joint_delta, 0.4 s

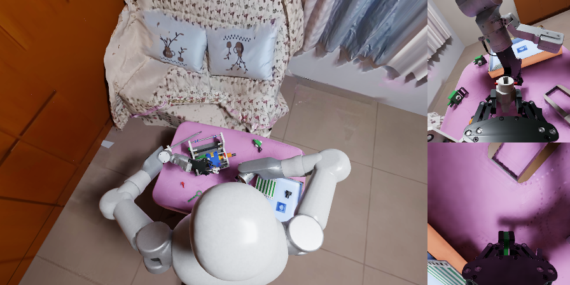R joints 82 34 -126 -112 8 36 43, 268 -115 45, 0 5 -100, 78 63 3, 7. L joints -53 41 89 -68 -48 -52 -63, 333 35 180, -30 -94 -15, -84 34 -42, 28. Camera 46 33 1262, 37 -1 -93, -7 -100 -2

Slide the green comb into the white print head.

R482602547456525406412493 L500500500500500500500472
